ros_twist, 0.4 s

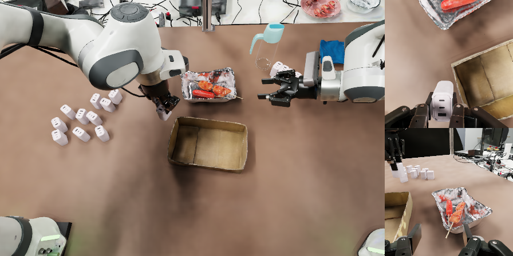R 494 -188 142, 26 88 -39, 95 -30 -4, 64. L 402 142 165, 2 -2 -100, -48 -88 0, 29. Camera 7 0 782, 46 7 -89, 4 -100 -5

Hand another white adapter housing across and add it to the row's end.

right_twist: {linear: {x: -0.181, y: 0.167, z: 0.010}, angular: {x: -0.04, y: 0.01, z: 0.40}}
right_gripper: {position: 0.064}
left_twist: {linear: {x: -0.055, y: -0.200, z: 0.015}, angular: {x: 0.00, y: 0.01, z: 0.78}}
left_gripper: {position: 0.000}
